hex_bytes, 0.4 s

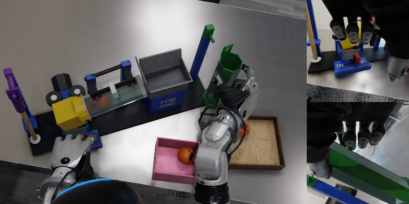R 226 695 437, -42 3 91, -91 0 -42, 46, tips 8 -74 140, 8 -138 138, 15 -88 86, 26 -93 78, 38 -100 70. L -58 786 263, 41 91 11, -9 -7 99, 64, tips -2 65 132, -2 151 131, 11 95 81, 26 99 78, 41 103 69. Camera 865, 8 89 46, 100 -9 0

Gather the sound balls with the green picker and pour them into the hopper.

8707FC8727F3810805FFF800800800800800800800800800800800800800800800800800800800800800462800800800800800800800800800800800800800800800
